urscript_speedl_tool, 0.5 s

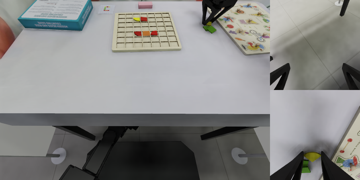R 273 262 446, -1 100 1, 91 0 42, 33. L -19 651 227, 37 63 68, 83 12 -55, 99. Base. Camera 274, -1 87 49, 100 1 0

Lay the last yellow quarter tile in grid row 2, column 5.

speedl(in_tool([0.000, -0.010, -0.025, -0.02, -0.06, -0.02]), a=5) # right
rq_move(185) # right
speedl(in_tool([0.000, 0.000, 0.000, 0.00, 0.00, 0.00]), a=5) # left
rq_move(3) # left
set_base([0.000, 0.000, -0.002])
